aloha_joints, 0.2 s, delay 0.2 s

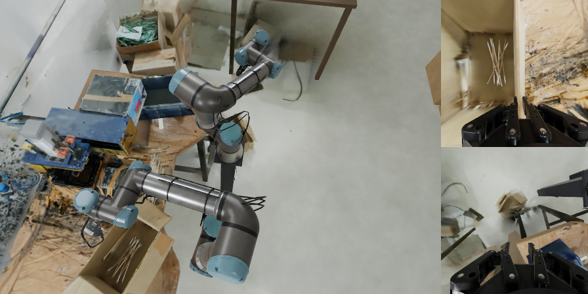R joints -31 -106 121 -102 -72 -98, 2 -641 209, 29 -11 -95, 40 91 2, 45. L joints 80 -103 109 -95 -90 100, 405 293 271, -2 1 -100, 94 -35 -2, 14. Camera -52 473 1449, 7 -45 -89, -99 -15 0
[1.391, -1.804, 1.902, -1.650, -1.567, 1.751, 0.16, -0.545, -1.845, 2.114, -1.786, -1.257, -1.707, 0.51]

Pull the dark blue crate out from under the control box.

[0.995, -1.946, 1.717, -1.338, -1.571, 1.455, 0.00, -0.878, -1.702, 2.037, -1.825, -1.331, -1.770, 0.51]
